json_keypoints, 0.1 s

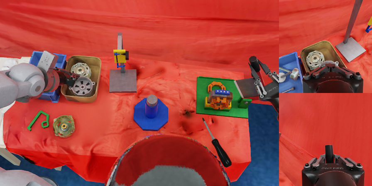R 534 -271 295, 84 53 9, 47 -80 38, 24. L 522 314 123, 56 -26 -79, -42 -91 0, 0. Camera -33 21 1107, 46 5 -89, 12 -99 0
{"right": {"points": [433.5, -335.4, 284.0, 524.0, -253.6, 286.8, 544.6, -288.9, 303.7]}, "left": {"points": [454.3, 344.7, 217.3, 517.4, 304.8, 122.9, 525.8, 322.9, 123.0]}}

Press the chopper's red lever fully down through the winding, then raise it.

{"right": {"points": [435.1, -359.7, 281.2, 526.9, -279.8, 289.8, 546.7, -316.1, 304.0]}, "left": {"points": [454.5, 344.7, 217.6, 517.6, 304.7, 123.1, 526.0, 322.9, 123.2]}}
